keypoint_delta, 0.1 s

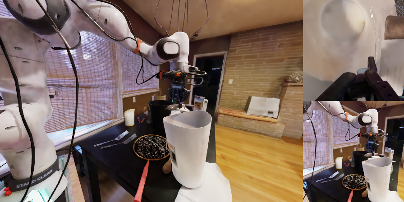R 144 136 511, 3 100 -1, -54 2 84, 37. Camera 510, 0 21 98, 100 -1 0

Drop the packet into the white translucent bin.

R520503473473501534513498471
